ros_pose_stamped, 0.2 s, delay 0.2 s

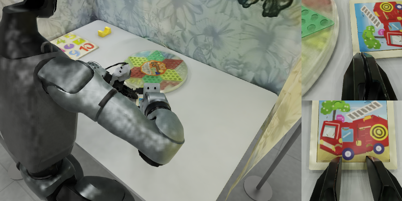R 239 -126 15, 46 38 -80, 61 -79 -2, 28. L 274 -22 14, 45 -69 -57, -84 -55 -1, 0. Camera -156 -451 579, 55 46 -70, 64 -77 0
right_pose: {position: {x: 0.2392, y: -0.1264, z: 0.0147}, orientation: {x: -0.900, y: -0.304, z: -0.293, w: 0.110}}
right_gripper: {position: 0.0276}
left_pose: {position: {x: 0.2742, y: -0.0218, z: 0.0137}, orientation: {x: 0.779, y: -0.422, z: 0.410, w: 0.218}}
left_gripper: {position: 0.0000}

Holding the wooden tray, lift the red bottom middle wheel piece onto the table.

right_pose: {position: {x: 0.2449, y: -0.1269, z: 0.0212}, orientation: {x: -0.906, y: -0.305, z: -0.278, w: 0.099}}
right_gripper: {position: 0.0231}
left_pose: {position: {x: 0.2716, y: -0.0186, z: 0.0078}, orientation: {x: 0.787, y: -0.419, z: 0.396, w: 0.220}}
